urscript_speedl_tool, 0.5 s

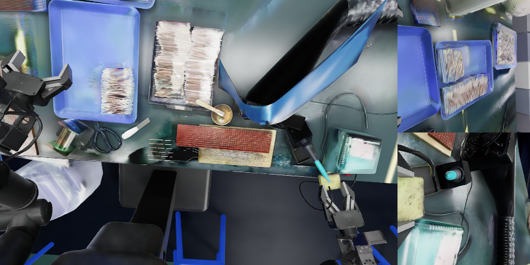R 425 675 -352, -13 61 78, 99 0 17, 56. L -361 604 36, 22 59 77, 96 -2 -27, 107. Camera 797, 1 97 -25, 100 -1 0

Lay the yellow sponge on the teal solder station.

speedl(in_tool([0.015, 0.056, 0.000, -0.06, 0.07, 0.04]), a=5) # right
rq_move(125) # right
speedl(in_tool([0.000, 0.000, 0.000, 0.00, 0.00, 0.00]), a=5) # left
rq_move(0) # left
